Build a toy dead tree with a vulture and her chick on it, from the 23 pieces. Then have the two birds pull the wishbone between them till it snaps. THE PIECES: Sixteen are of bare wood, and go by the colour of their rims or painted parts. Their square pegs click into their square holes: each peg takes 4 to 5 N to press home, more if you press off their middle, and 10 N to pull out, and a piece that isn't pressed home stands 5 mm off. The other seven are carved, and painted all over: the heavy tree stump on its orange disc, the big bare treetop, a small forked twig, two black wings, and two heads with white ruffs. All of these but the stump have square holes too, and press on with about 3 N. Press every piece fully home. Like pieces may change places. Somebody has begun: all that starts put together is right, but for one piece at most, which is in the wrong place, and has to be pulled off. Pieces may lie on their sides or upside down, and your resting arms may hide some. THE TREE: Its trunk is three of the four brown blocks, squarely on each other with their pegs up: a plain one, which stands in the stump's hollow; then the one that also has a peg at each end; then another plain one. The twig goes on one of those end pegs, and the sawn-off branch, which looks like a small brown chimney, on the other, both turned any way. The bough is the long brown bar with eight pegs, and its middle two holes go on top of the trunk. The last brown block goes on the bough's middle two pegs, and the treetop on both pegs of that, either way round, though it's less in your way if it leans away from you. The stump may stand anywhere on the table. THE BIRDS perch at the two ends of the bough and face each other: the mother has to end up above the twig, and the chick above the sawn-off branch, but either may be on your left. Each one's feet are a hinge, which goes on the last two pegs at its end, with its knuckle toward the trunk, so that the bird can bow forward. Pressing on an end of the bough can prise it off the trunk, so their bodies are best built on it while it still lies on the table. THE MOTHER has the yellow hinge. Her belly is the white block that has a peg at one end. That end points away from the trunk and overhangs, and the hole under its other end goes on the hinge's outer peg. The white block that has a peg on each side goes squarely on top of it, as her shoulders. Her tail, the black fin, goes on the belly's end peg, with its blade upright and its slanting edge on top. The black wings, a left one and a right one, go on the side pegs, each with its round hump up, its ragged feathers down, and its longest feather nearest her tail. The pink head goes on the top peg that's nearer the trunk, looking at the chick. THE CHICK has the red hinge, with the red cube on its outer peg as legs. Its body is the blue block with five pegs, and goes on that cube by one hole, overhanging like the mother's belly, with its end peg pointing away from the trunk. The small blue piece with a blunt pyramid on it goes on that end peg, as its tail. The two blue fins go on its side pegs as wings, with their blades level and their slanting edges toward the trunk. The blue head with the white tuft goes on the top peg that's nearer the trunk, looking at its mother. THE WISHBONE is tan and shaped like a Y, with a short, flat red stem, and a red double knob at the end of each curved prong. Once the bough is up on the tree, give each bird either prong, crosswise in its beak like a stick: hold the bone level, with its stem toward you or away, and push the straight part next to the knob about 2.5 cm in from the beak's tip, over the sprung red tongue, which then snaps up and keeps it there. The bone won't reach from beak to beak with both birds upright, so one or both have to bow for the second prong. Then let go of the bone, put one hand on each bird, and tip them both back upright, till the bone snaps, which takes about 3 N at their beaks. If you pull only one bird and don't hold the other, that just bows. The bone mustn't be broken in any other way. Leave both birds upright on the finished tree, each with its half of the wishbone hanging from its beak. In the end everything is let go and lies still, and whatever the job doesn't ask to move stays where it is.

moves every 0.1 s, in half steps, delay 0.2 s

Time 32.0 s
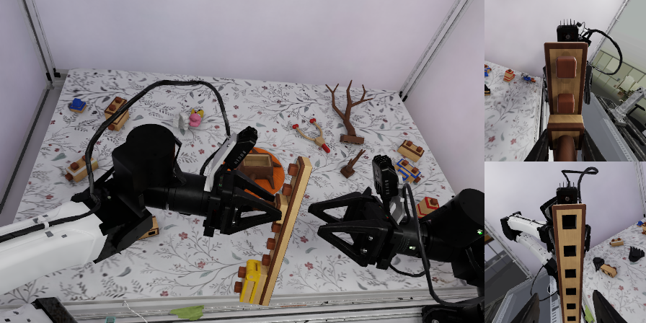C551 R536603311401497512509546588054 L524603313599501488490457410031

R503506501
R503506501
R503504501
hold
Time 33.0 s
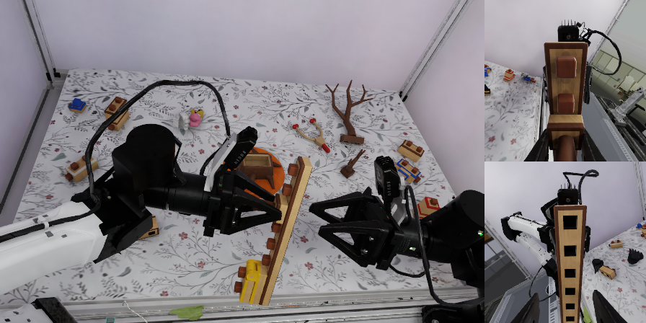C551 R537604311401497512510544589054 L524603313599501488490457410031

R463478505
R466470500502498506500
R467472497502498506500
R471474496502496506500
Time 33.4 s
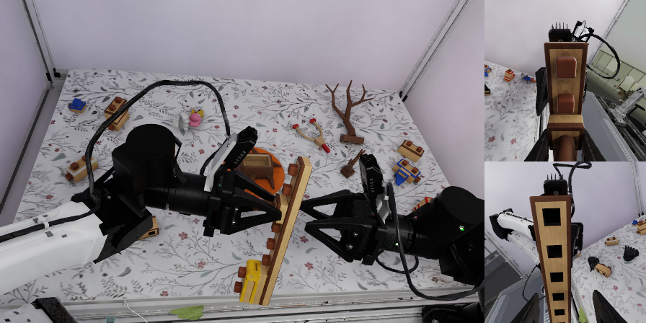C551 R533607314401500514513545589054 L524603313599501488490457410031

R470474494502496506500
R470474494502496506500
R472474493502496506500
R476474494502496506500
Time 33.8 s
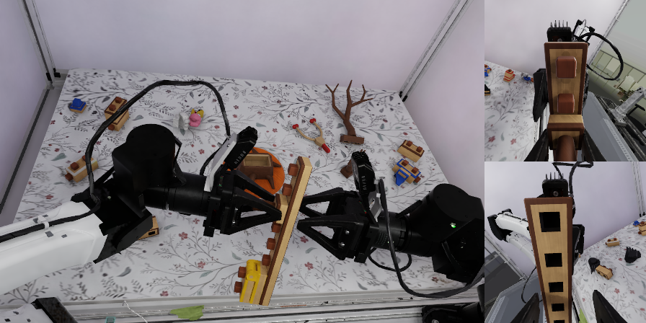C551 R530606314401500514512545589054 L524603313599501488490457410031

R482474492502496506500
R485474493502496506500
R486474492500496506500
R486474492500496506500
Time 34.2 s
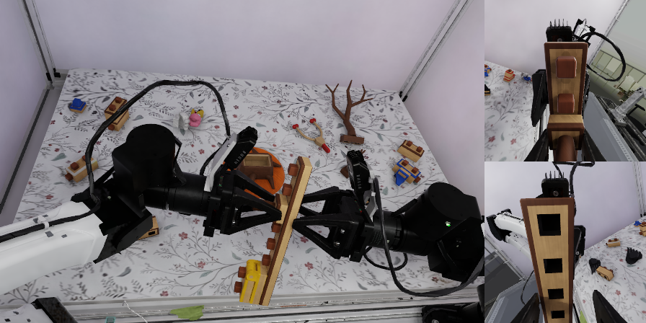C551 R529606315401500514512545589054 L524603313599501488490457410031

R486474492500496506500
R489478493502498506500
R492490495
R497498497
hold
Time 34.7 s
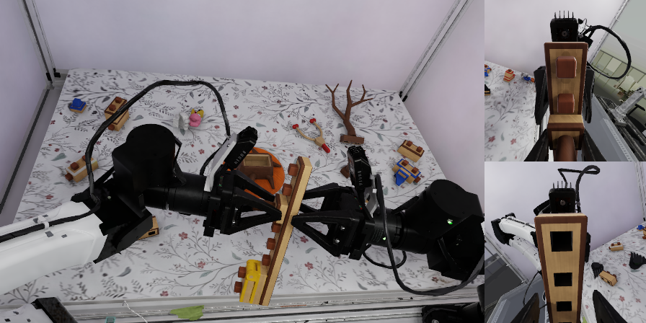C551 R527603314401497513510544589054 L524603313599501488490457410031

hold
hold
hold
R501500502500500500464
R500500500500500500464
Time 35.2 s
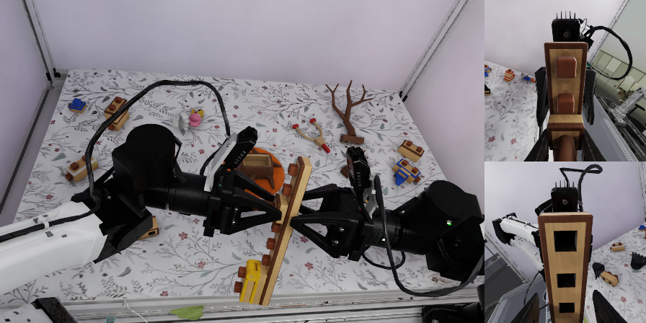C551 R527603314401497512510544589054 L524603313599501488490457410031

R500500500500500500477
R501500502500500500488
R501500502500500500488
R500500500500500500488
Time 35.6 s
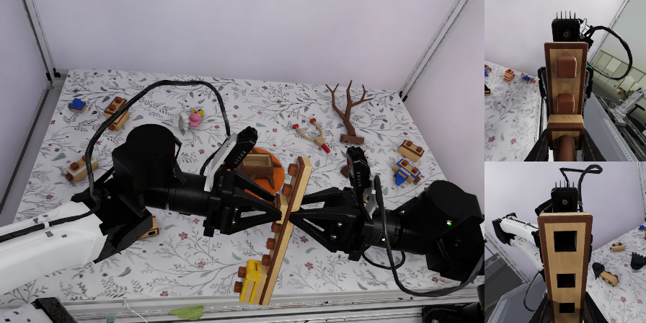C551 R527603314401497513510544589031 L524603313599501488490457410031

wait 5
L500502500
R503500503 L497500503
R508498505500502500490 L492498507502496499490
R511498507 L490496512
R514496508 L487496516502492499490
R517496506 L483494519503492497490
R520494508501504502490 L480492522503490497490
R520496508 L480492522503490497490
R519494506 L482492521503490497490
R518496504 L488494513504492499490
R514502497 L498500501
R512506498
R509504497
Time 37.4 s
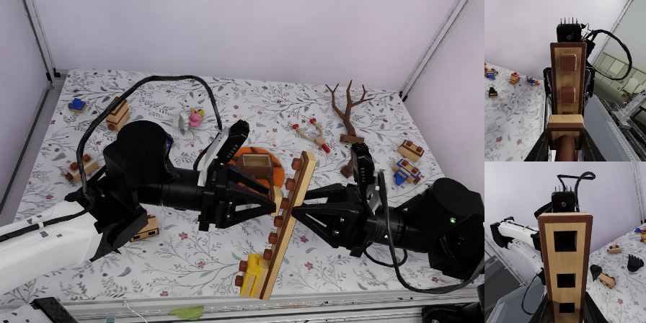C551 R528602315401496515512544589031 L522602316600500492492458409031

R508502497 L498504501
L500506500
L499506498
L499506498
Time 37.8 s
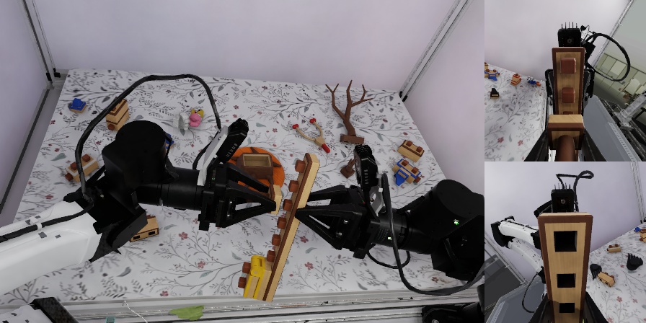C551 R529602315401497515512544589031 L522602316600500493493459409031

L499504498
hold
hold
hold
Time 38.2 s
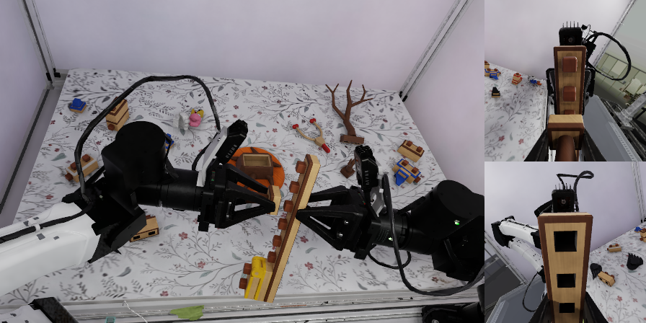C551 R529603314401497514511544589031 L522602316600500493494459409031

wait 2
R513500500 L484500504
R529498498 L469500509
R536478506499500498490 L458504524494496502490
R536454517499502498490 L453508534489492506490
R514436531500506494490 L468518541483490511490
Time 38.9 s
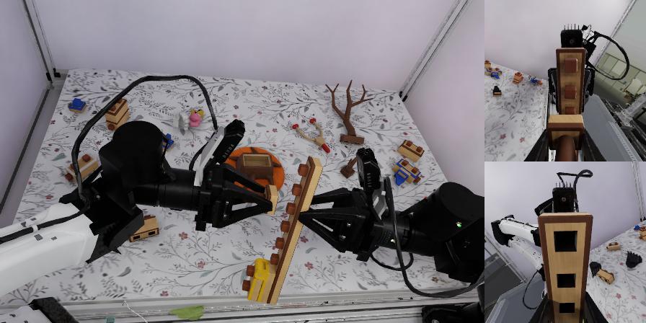C551 R531603314401497514511544589031 L520602317600501495495459409031

R490428538498506488490 L484524544478488515490
R470420541497506486490 L497524550476486515490
R475448530497504486490 L500510540483490511490
R477464530498504482490 L499508549485486512490
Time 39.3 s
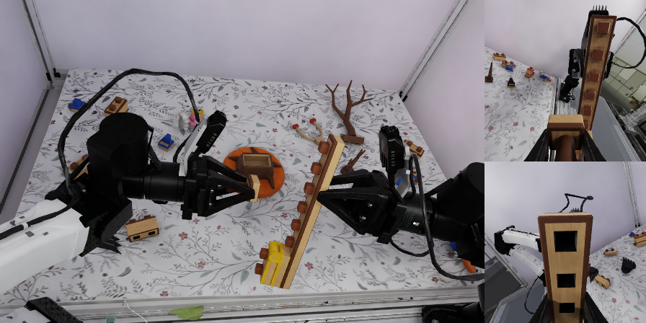C551 R535592318402496517513544589031 L515606323600506501504451413031

R478474534496506476490 L498510554486482514490
R475450541496506478490 L499514562482478515490
R482454532498506484490 L499510549487482511490
R490454531498506484490 L497516550486482514490
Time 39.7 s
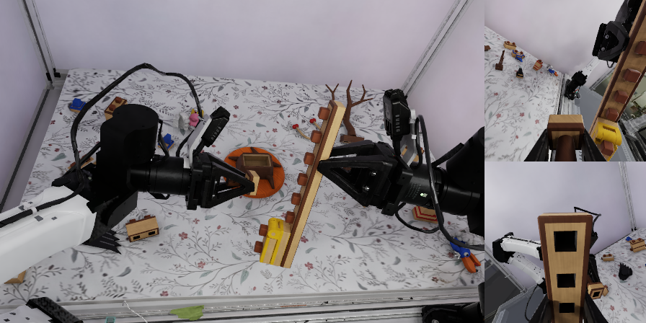C551 R532582323402500519517544588031 L516610329599513507513444418031

R495460532497506480490 L496518553487482516490
R494446541496508478490 L497520561485480516490
R504432545497510480490 L493526562483478519490
R517436545496510478490 L492532558482478521490
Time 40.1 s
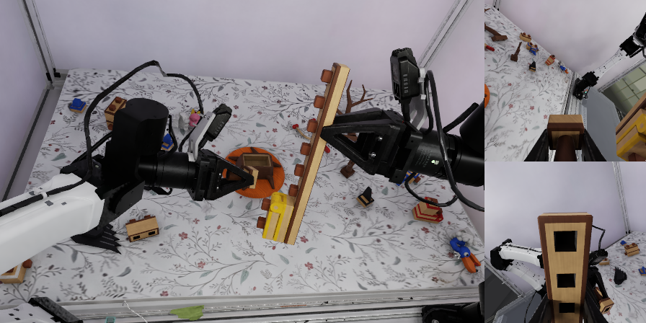C551 R530572327403503522522543588031 L516614335597522513524438425031

R523448545495510474490 L490532559482478521490
R537468548493514470490 L489532557485478523490
R548482550494516466490 L486536554483478523490
R558498549493518464490 L484536550484478525490
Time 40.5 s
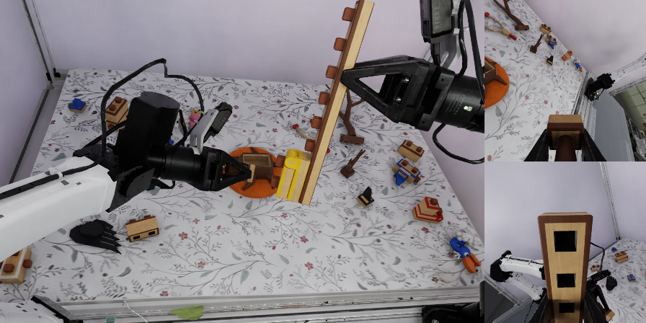C551 R533556335404506528528542586031 L516621343592534519538434435031

R568516552493522462490 L482536549484480525490
R572536552494524462490 L481538547486480524490
R575552553494526462490 L480538544486482524490
R573566554497528463490 L477540541484482527490
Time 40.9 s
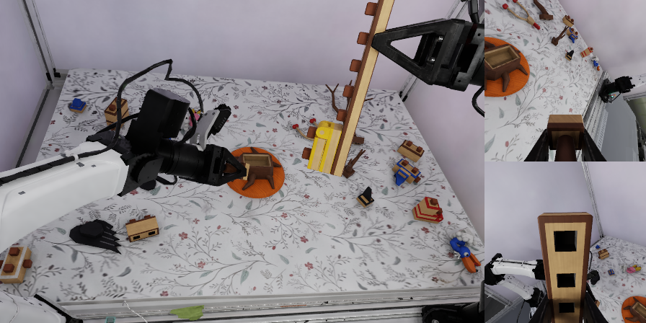C551 R542550342408516536540540583031 L514628349585548524552434445031

R576564551501528468490 L476538539484482527490
R579560546504528471490 L474536539487484528490
R579568541505526473490 L472540534487484528490
R572576540506526475490 L469540531485484529490
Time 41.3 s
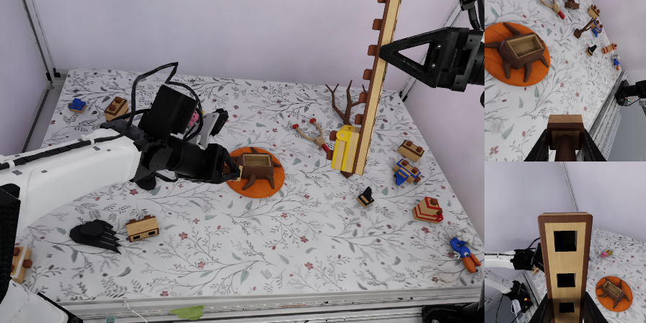C551 R551558350417531546555534576031 L512636353575561525565438456031

R564584541504524475490 L468540529485486529490
R546588532506516483490 L465540528486486531490
R529582528510510492490 L463540526484486531490
R518574519510504498490 L463538522486488531490
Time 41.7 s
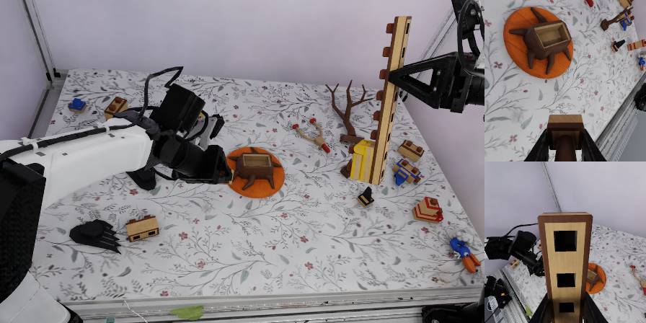C551 R562571354426540555566526570031 L508644356564574524576446465031

R500562506514496508490 L457538518485488533490
R485552495514490516490 L454540515483488536490
R479538490514488516490 L458534513486490531490
R478528487513486519490 L452538509483492536490
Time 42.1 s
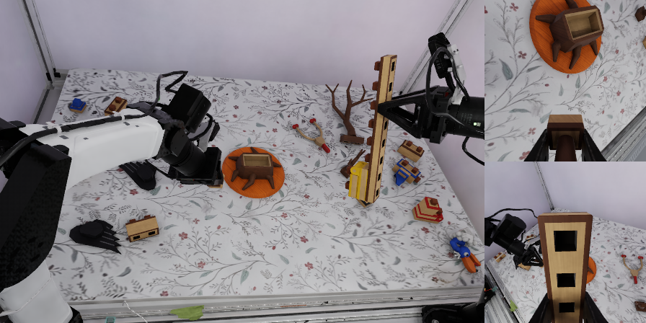C551 R566587356429542556569523569031 L504651358550584520586456473031

R476518486513486519490 L444542505481492541490
R481506488510488516490 L437542504479492546490
R484494491508492510490 L430544500476492549490
R485478495507494508490 L428542495476494549490
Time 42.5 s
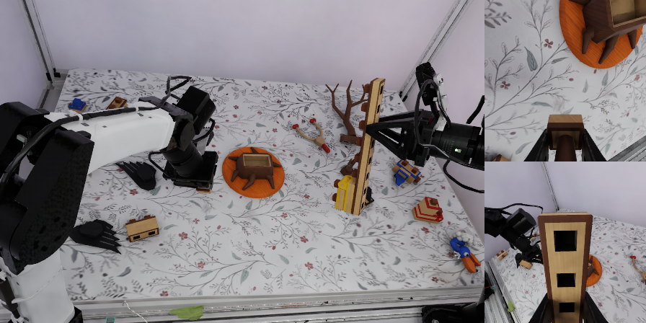C551 R565597354424537554564525573031 L498658359533593514593470479031

R488482496507496506490 L429536492475496548490
R492490495503496503490 L444522493483496534490
R492494495 L455520493486498526490
R494498496 L464520496490498519490
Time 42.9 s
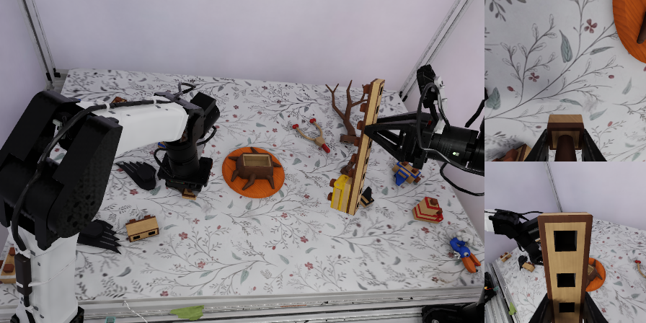C551 R563595354422533554562525574031 L491666359512599504598489482031

R497500497 L474518499492498514490
L482522502495496510490
L487518505498496505490
L489518504
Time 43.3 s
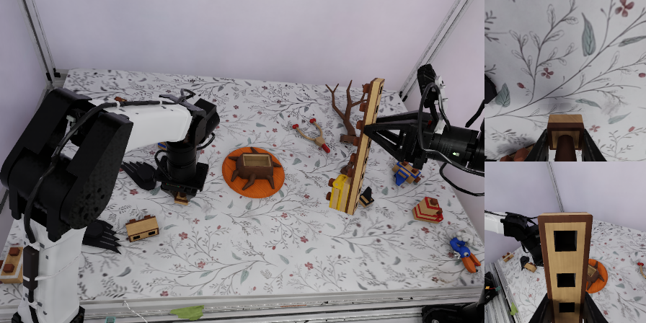C551 R563595353421532553561525575031 L487670357503600500598497482031

L490520502
L489526500
L489528500
L489526500
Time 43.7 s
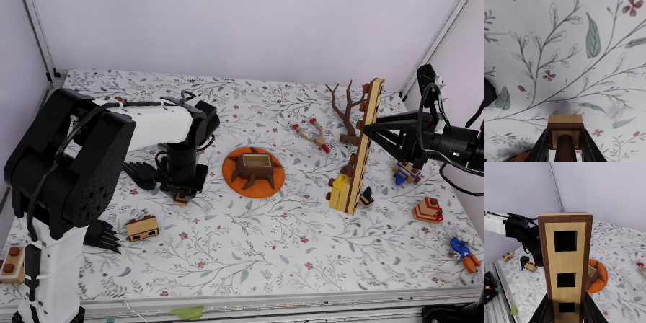C551 R563595353421532553561525576031 L487671358502600500598498482031

L490524502
L490516502
L490512502
L489510500
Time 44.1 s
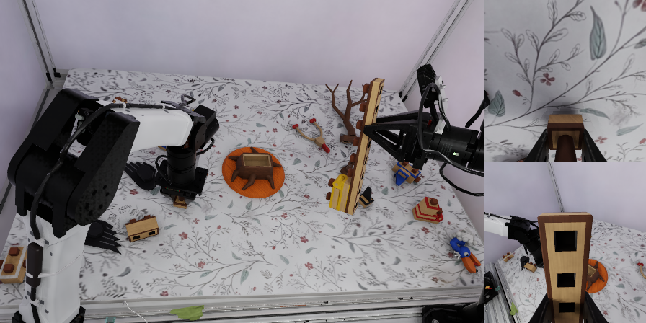C551 R563595353421532553561525576031 L487674358502600500598498482031

L489510500
L489510498497496503490
L489510498
L493506498
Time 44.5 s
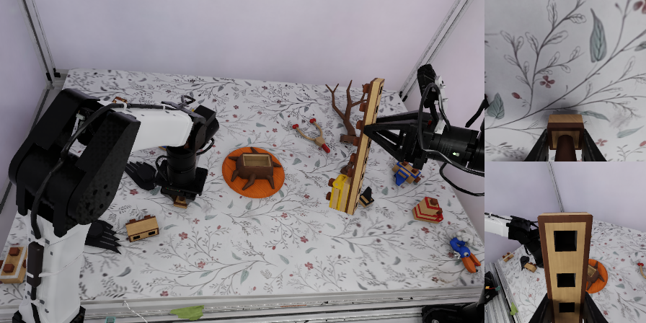C551 R563595353421532553561525576031 L486674358502600500598498482031

hold
hold
hold
L498500501498500501524
L498500501498500501524
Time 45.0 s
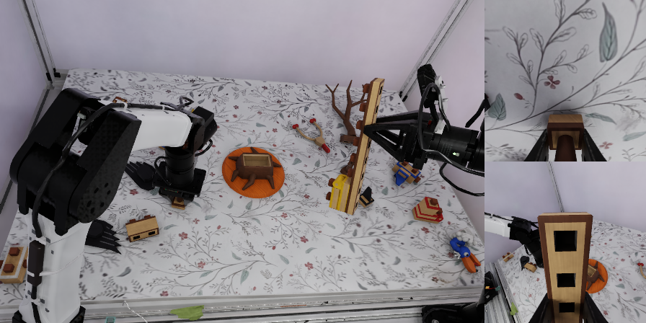C551 R563595353421532553561525576031 L485675358501600499598499483031

L500500500500500500520
L503496503
L503478503
L504464505
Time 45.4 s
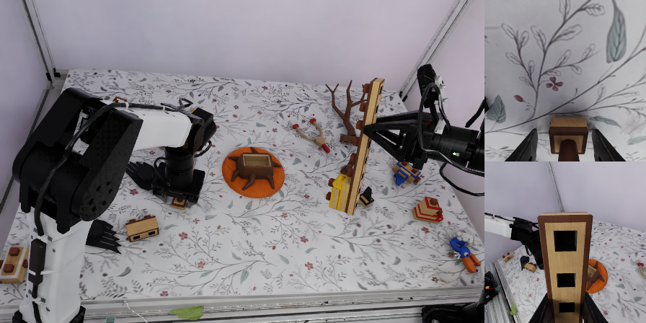C551 R563595353421532553561525576031 L485676358500600498599499483053

L503436508502502493500
L502410510500506487500
R495488504 L498388511500512477500
R489478506499498503490 L495378508501520468500
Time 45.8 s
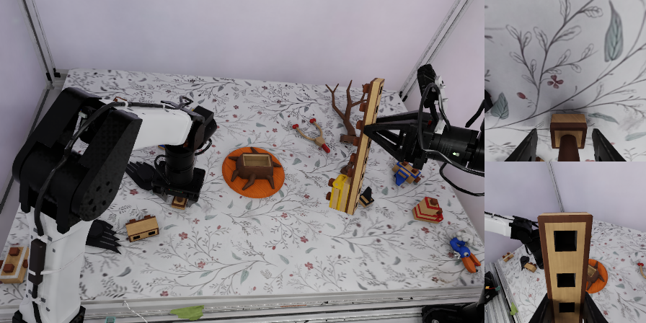C551 R563595353421532553561525576031 L485674358500600498599499483054

R488474507 L497400499499522468500
R476442511501498508490 L498400494500526464500
R469414514500496513490 L501400491502532459500
R454380519501496519490 L500386494506534453500
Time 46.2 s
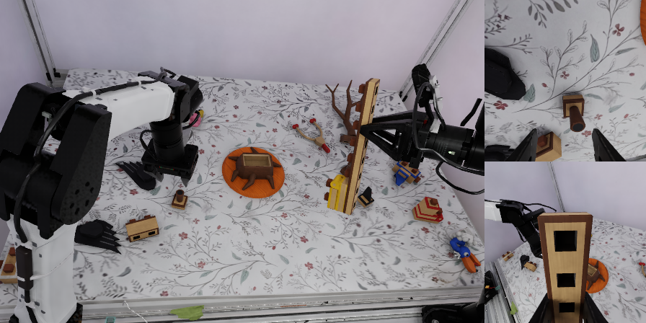C551 R561595354421533552560525576031 L482660362511599499597489480054

R444366521497494522490 L497374497514536450500
R437364521496492523490 L498368494519536448500
R437368521491490522490 L500372489522538449500
R427384520487488522490 L501374485524538451500
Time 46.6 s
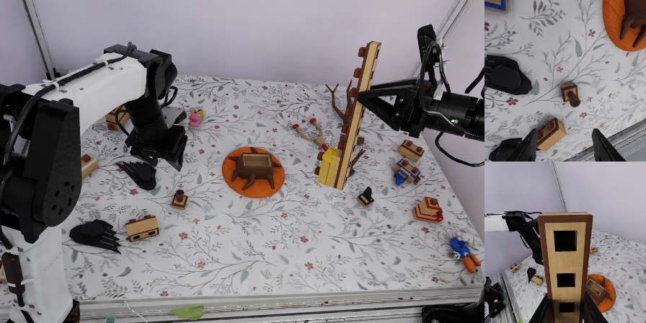C551 R554579358418525551557528578031 L478647364528596500592474469054

R417396524485486523490 L502374482529538451500
R412426522482484521490 L504382482530534455500
R414452521479482518490 L507390478530532459500
R419468517478482516490 L510396479529528464500
